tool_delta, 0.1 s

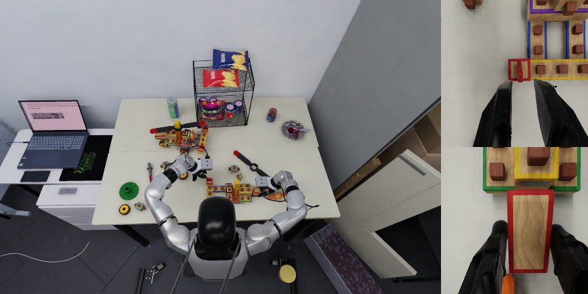R 217 1114 438, -50 87 -4, -6 1 100, 31. L -56 1048 492, 50 87 2, 4 0 -100, 19. Camera 1169, 1 85 53, 100 -2 0

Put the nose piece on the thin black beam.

R499504495498501500469 L500500500500500500501
